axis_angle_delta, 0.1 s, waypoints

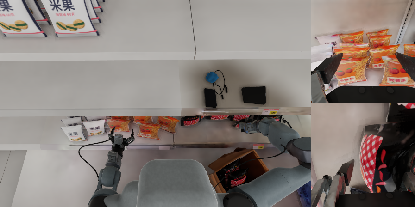R 490 -551 40, 37 2 -93, 93 4 37, 60. L 416 222 232, 95 -13 -30, -14 -99 -3, 101. Camera 22 37 1323, 45 0 -89, -1 -100 -1

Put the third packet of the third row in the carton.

right position: 0.0 -0.1 0.1; rotation: 0.90 -0.22 -0.37 0.4; gripper: 3.8
